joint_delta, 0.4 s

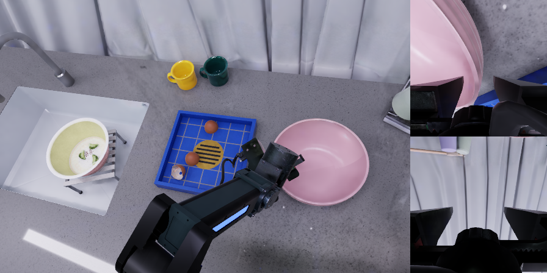R joints -2 1 -1 1 0 0, 248 -253 285, 100 -1 -5, 1 100 -1, 84. L joints -30 129 78 -8 -11 -59, 448 22 72, 50 -8 -86, -43 84 -33, 43. Camera 157 4 850, 44 24 -87, 11 -97 -21

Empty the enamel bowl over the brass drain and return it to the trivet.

L507345417430498497501
